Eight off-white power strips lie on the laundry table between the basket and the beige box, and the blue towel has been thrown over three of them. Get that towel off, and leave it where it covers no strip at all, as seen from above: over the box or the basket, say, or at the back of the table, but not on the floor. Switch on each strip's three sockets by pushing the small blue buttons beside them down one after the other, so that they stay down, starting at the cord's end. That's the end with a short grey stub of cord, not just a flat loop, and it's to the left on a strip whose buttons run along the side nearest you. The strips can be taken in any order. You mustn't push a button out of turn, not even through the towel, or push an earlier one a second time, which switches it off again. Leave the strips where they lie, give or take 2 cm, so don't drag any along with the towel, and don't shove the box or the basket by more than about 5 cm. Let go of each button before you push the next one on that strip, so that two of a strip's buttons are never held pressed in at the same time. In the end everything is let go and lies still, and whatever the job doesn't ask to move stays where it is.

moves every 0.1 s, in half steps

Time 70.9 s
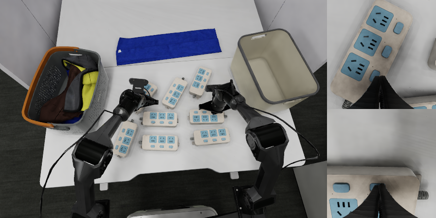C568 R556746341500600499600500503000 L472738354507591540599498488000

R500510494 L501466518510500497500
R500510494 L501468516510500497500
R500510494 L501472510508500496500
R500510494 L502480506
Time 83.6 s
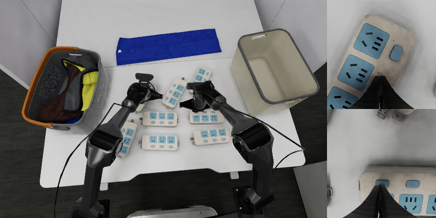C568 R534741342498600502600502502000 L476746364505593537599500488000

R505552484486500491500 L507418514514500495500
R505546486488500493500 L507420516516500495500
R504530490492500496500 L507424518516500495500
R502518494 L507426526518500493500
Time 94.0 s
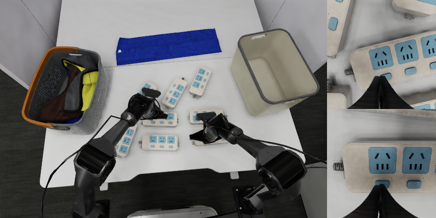C568 R543741307498600500600502508000 L482735333506599516596499473000

L514494493506504496500
L514492499506504496500
L514488505506504496500
L512486509506504496500
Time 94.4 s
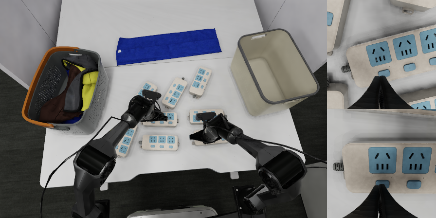C568 R543741307498600500600502508000 L482735332506599515596499472000

L512486509506502496500
L512486509506502496500
L512486509506502496500
L510486508506502496500
L508490506506502498500
L506492504
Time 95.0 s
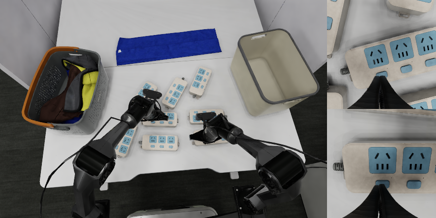C568 R543741307498600500600502508000 L483734332507598517596498471000

L504496502
hold
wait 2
R504526490490500494500 L502516500498500502500
R511546483485498489500 L504530498494500502500
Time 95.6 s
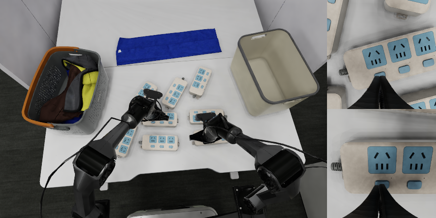C568 R543743306499600497600501508000 L484734332508598518596498471000

R509542484484498491500 L504530498494500502500
R506522492492500496500 L500532496494500504500
R506514494494500496500 L500528496494500504500
R506514492494500498500 L498530494494500504500
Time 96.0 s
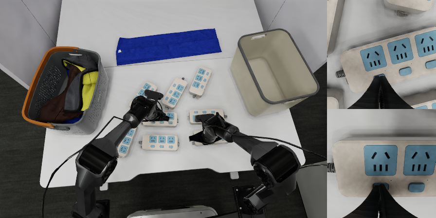C568 R544745306501600495600499509000 L484737332507598516595498470000

R504514492494500498500 L496538492492500504500
R504514492 L495544490490500505500
R504514492 L493546488490500505500
R506514494 L493544488490498505500
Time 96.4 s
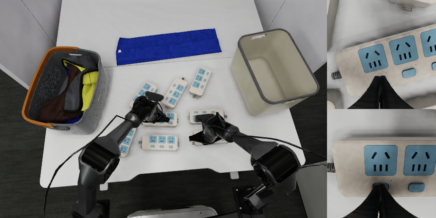C568 R544745306501600495600499509000 L484741332505599513596499470000

R506514492 L495538490492498506500
R504514492 L495536490492500506500
R504514492 L495534490492500506500
R504514492 L495532490492498504500
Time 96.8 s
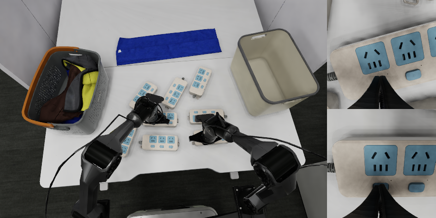C568 R544745306501600495600499509000 L483745331503599510596500470000

R504514494 L495530490494498504500
R506514494 L494524492494500504500
R506514492 L494522492494500504500
R504514492 L494522492494500504500
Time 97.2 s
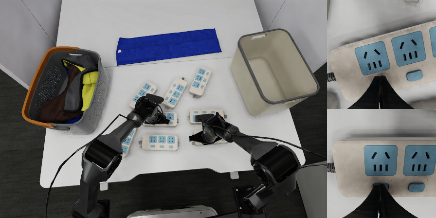C568 R544745306501600495600499509000 L483746331503599510596500471000

R504514492 L494522492494500504500
R504514492 L494522492
R504514492 L494522492494500504500
R504514492 L494520492
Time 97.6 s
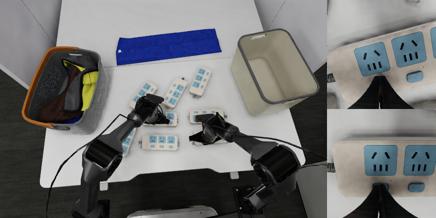C568 R544745306501600495600499509000 L484746331503600509596500471000

R506514494 L494516492
R506514494 L494514492
R504514492 L496512492
R504514492 L496512492
R504514492 L496512494
R504514492 L496512494
R504514492 L496512494
R504514492 L496512494
R504514494 L496512494
R506514494 L496512494
R506514492 L496512494
R504514492 L496512494
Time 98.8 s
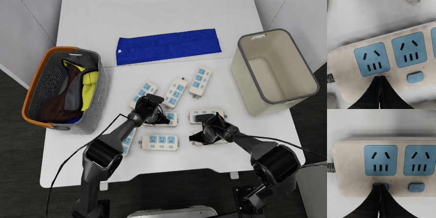C568 R544745306501600495600499509000 L484746331503600509596500471000

R498476506508500504500 L502466504508500496500
R491438520521500513500 L507422514517500489500
R503434522521502513500 L521422513517500489500
R517442523519502511500 L535422514517500489500
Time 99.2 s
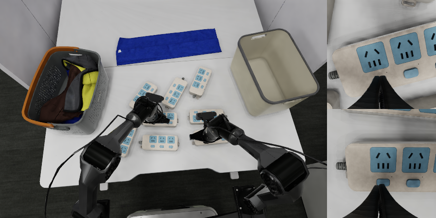C568 R543739307496600503600504508000 L484742331505599512595499470000

R535474516512500505500 L546444510512498493500
R544492510 L546460504508498494500
R542500508502498498500 L542470502506498496500
R528496507 L524478503
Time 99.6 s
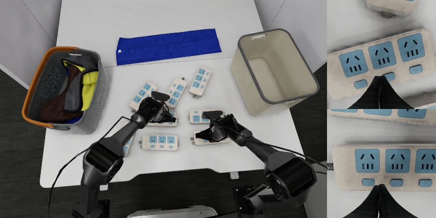C568 R549738308496600505600504508000 L491739331507599515595498470000

R520500505 L514484503502498500500
R518504503498500498500 L510486504
R518508501 L510488504502498500500
R516508501496500498500 L512488503
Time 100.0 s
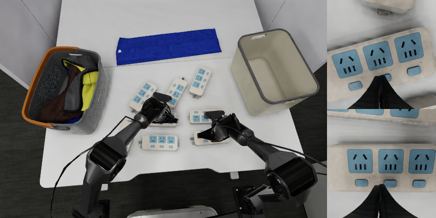C568 R551739308497600504600503508000 L493742331505599513596499471000

R516512499 L512488503502500498500
R516514499494500498500 L512488505502500498500
R514512499 L510484504
R510506501 L510480504
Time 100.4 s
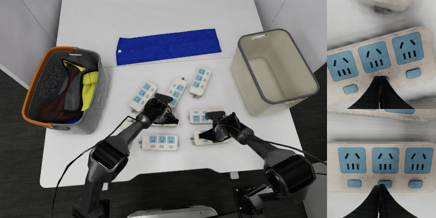C568 R553741308498600501600502509000 L494744330504599512596499471000

R508502502 L508476504
R506500502 L508474506
R504500502 L506474506
R504500502 L506474506
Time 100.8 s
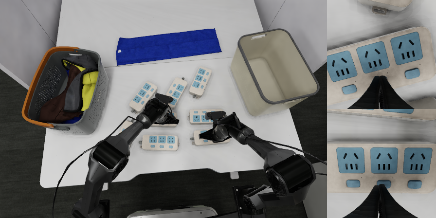C568 R553741308498600501600502509000 L494744330505599512596499471000

R504500502 L506476506
L504478504
L502482504
L502490502
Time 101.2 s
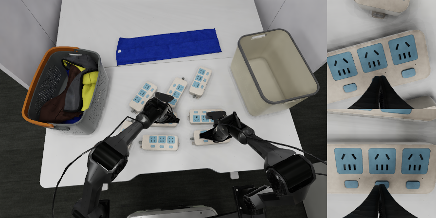C568 R554741308498600501600502509000 L494741331506599514596498471000

hold
hold
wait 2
R502510496496500498500 L496514496496500502500
R502518492494500496500 L494524494494500504500
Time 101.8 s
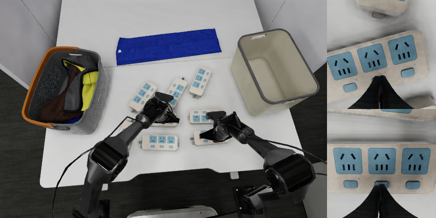C568 R554742308498600500600502509000 L494741331506599514596499471000

R504522490492500496500 L494530492494500506500
R502520492492500496500 L494534492494500506500
R502518492494500496500 L494534492494500506500
R502516494494500498500 L494532492494500504500
